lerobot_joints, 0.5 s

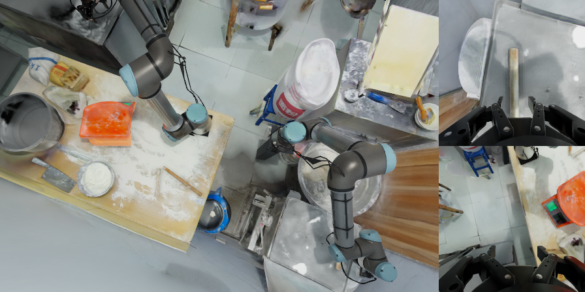R joints -44 -71 52 -70 -90 -21, -326 -801 439, 0 0 -100, 92 -39 0, 88. L joints 115 -58 83 -114 -90 -156, 560 677 104, -2 0 -100, 2 -100 0, 57. Camera 350 -71 1379, -16 -3 -99, -20 98 0
{"right_j1.pos": -43.7, "right_j2.pos": -70.9, "right_j3.pos": 51.6, "right_j4.pos": -70.5, "right_j5.pos": -90.2, "right_j6.pos": -20.5, "right_grip.pos": 100, "left_j1.pos": 115.0, "left_j2.pos": -57.8, "left_j3.pos": 83.0, "left_j4.pos": -114.2, "left_j5.pos": -89.5, "left_j6.pos": -156.5, "left_grip.pos": 65}

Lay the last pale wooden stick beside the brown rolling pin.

{"right_j1.pos": -43.7, "right_j2.pos": -70.9, "right_j3.pos": 51.6, "right_j4.pos": -70.5, "right_j5.pos": -90.2, "right_j6.pos": -20.5, "right_grip.pos": 100, "left_j1.pos": 115.5, "left_j2.pos": -57.4, "left_j3.pos": 82.5, "left_j4.pos": -114.3, "left_j5.pos": -89.6, "left_j6.pos": -156.6, "left_grip.pos": 65}
